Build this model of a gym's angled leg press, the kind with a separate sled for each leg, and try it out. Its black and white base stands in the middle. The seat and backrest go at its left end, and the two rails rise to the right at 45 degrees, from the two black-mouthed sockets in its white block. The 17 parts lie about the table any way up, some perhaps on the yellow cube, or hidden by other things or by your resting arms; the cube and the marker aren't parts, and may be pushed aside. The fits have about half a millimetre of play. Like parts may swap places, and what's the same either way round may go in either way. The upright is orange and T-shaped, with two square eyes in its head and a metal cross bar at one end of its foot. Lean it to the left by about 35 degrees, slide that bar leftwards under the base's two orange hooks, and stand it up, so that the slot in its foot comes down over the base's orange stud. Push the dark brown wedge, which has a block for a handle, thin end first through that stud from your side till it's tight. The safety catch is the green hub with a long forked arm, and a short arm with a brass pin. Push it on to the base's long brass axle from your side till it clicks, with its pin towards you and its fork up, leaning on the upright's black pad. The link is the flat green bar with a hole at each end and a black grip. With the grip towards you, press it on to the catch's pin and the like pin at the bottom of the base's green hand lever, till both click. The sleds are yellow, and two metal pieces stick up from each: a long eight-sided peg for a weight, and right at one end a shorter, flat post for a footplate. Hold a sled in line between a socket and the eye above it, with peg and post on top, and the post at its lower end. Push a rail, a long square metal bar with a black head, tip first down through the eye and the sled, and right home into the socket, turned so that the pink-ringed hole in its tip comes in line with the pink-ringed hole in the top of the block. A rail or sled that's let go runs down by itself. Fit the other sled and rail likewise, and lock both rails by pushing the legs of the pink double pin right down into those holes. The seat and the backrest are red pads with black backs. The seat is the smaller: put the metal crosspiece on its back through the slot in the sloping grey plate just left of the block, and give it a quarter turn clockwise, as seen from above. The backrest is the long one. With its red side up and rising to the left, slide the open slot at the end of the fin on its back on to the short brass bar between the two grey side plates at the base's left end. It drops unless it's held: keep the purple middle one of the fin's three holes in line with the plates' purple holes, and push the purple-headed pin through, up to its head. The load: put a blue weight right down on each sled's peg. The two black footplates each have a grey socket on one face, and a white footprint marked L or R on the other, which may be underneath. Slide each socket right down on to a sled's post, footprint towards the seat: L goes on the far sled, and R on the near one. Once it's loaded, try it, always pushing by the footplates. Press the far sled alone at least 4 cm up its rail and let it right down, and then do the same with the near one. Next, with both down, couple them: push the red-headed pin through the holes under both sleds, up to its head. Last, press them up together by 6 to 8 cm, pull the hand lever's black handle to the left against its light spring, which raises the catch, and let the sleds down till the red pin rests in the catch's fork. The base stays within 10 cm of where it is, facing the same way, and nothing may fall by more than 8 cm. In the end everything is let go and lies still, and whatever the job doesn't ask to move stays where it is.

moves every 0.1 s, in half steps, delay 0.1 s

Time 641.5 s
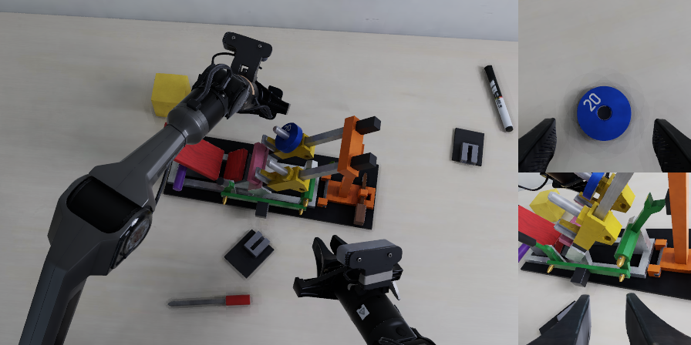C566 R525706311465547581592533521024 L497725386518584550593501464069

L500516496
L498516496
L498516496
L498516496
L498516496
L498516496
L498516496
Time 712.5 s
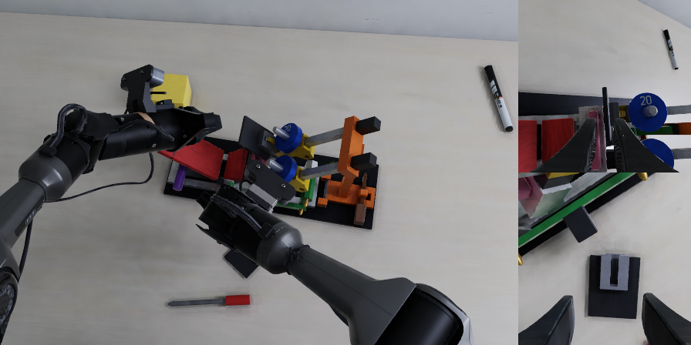C566 R498719317510597520576505435047 L482695355569558545570432480014

R501528492499506490500 L495496507
R501526492499504492500 L495496507
R501524492499504492500 L495496507
R501526492499506492500 L495496507
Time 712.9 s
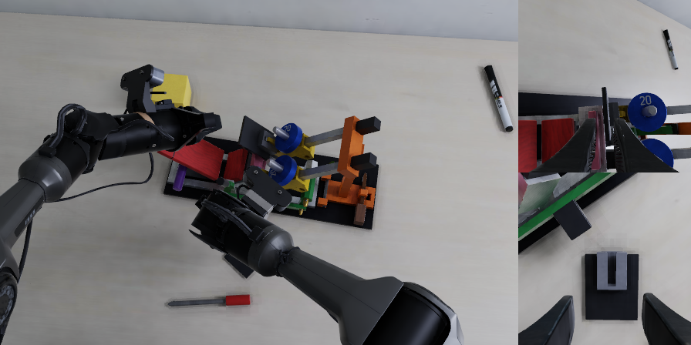C566 R497722316513597519573503432047 L482695355569558545570432480014

R501524494499504492500 L495496507
R502518496501502492500 L495496507
R504512496501500494500 L497498506
R504510496499498494500 L496498504
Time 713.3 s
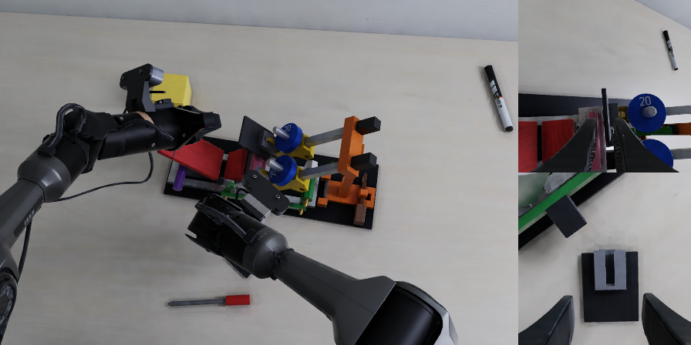C566 R497724315515597519572502430047 L482695355568557545570432480014

R504510498499498494500 L496500504
R504510498499498494500 L498500504
R504510498 L498500504
R504510498499498494500
R506510497499498494500
R504510496
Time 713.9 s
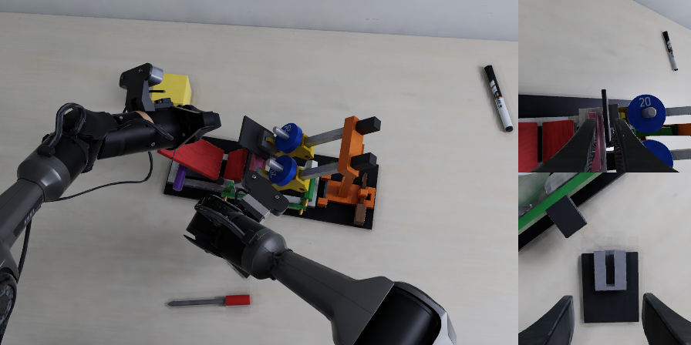C566 R497724315516597519572502430047 L482694356568557545570432480014

R504508498
R504508496
R504508498
R504508498
R504508498
R504508498
R504508498
R504506498
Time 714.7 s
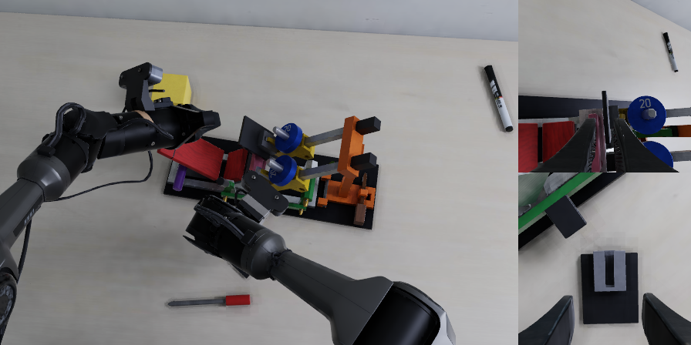C566 R497725315517597519572501431047 L482694356568557546570432480014

R502504496
R502504498
R502502498
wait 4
R504518502
R506530503
R506530503
R505530505
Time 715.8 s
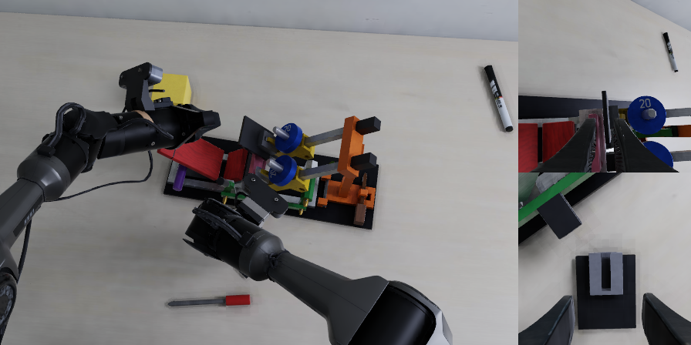C566 R498727315518597519572500431047 L482694356568557546570432480014

R503528506
R503522506
R505522507
R507520507
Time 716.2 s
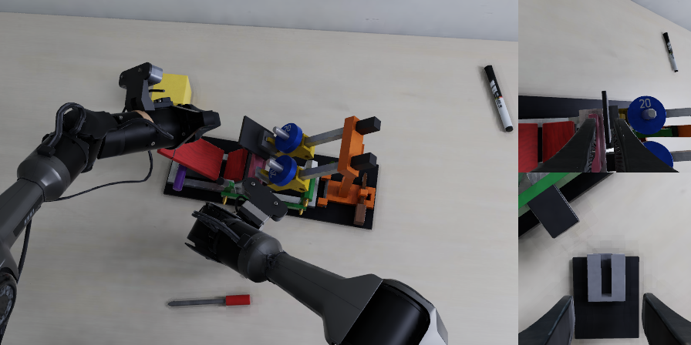C566 R498731315518597519573500432047 L482694356568557546570432480014

R507522509
R507516507
R505516507
R505518507
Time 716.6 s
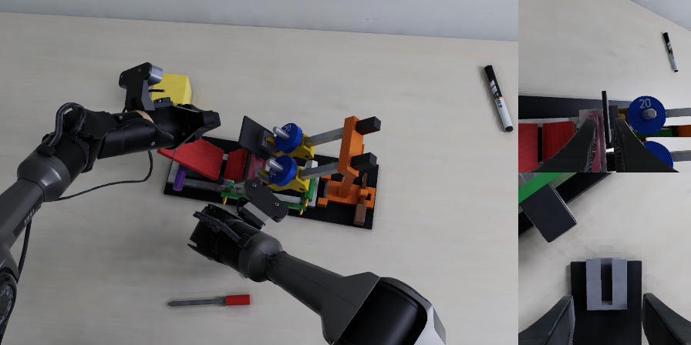C566 R498733315518597519573500432047 L482694356568557546570432480014

R505516507
R507512507
R505508505
R505506505
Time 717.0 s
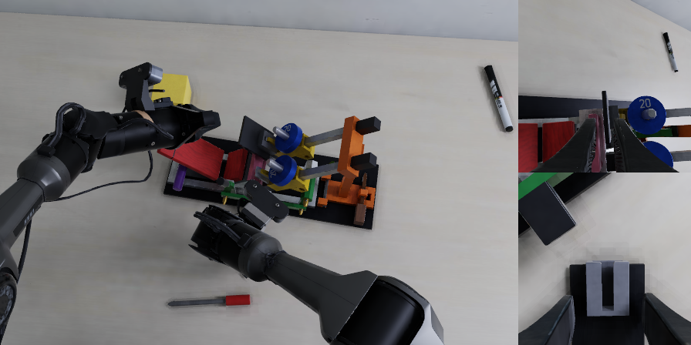C566 R498735316518597519573500432047 L482694356568557546570432480014

R504504504
R504504504
R504504504
R504504504
R504504504
R504504504
R503504506
R503504506
R502502504
R502502504
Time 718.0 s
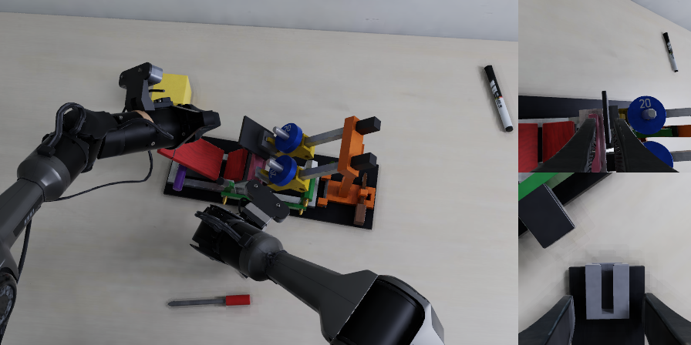C566 R499735316518597519573500431047 L482694356568557546570432480014

R502502502
R502502502
R502502502
R502502504
R502502504
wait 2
R502502502500500500460
R502500500500500500460
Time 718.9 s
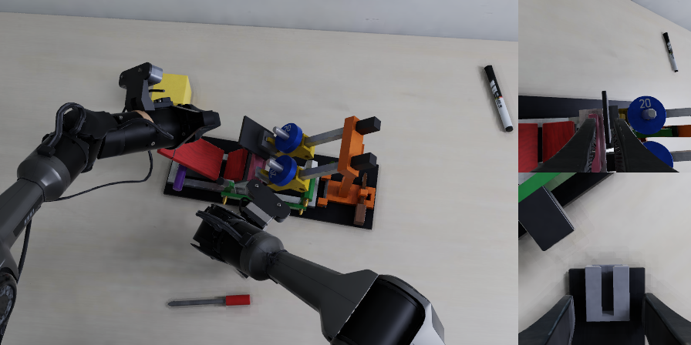C566 R499735316518597519573500431040 L482694356568557546570432480014

R500500500500500500467
R500500500500500500473
R500500500500500500473
R500500500500500500473
